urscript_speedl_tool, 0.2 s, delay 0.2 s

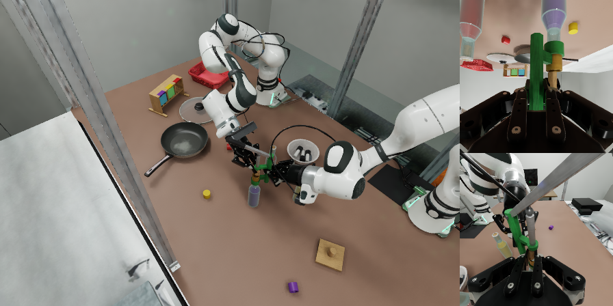R 103 853 643, 54 56 -63, -77 1 -64, 16. L 151 847 640, -67 48 57, -63 2 -77, 21. Camera 1100, 0 76 65, 100 0 0

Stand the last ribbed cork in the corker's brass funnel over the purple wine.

speedl(in_tool([-0.012, 0.000, 0.007, 0.00, 0.00, 0.00]), a=5) # right
rq_move(254) # right
speedl(in_tool([0.000, 0.000, 0.000, 0.00, 0.00, 0.00]), a=5) # left
rq_move(255) # left
